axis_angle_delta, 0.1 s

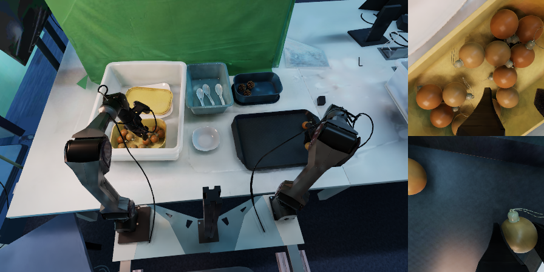R 232 -479 49, -4 2 -100, -98 -21 4, 36. L 324 257 89, -2 -15 -99, -63 -77 13, 51. Camera -179 15 893, 51 -3 -86, -7 -100 -1

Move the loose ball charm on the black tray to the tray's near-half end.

right position: 0.3 -0.9 -0.2; rotation: -0.44 -0.81 -0.40 1.4; gripper: 2.7
left position: 0.0 0.0 0.0; gripper: 5.2
